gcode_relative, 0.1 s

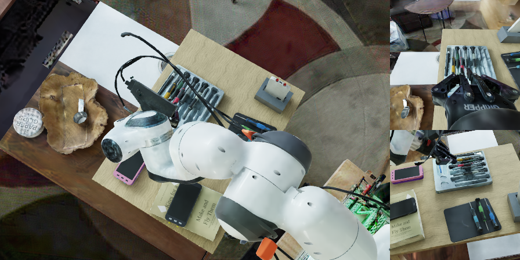R 664 -61 287, 10 -69 -72, -99 -15 0, 16. Camera 331 192 1643, 16 -17 -97, -74 -68 0

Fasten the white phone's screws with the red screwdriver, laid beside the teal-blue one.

G91 G1 X0.3 Y-0.8 Z0.1 A0.0 B0.0 C0.0 S15.5
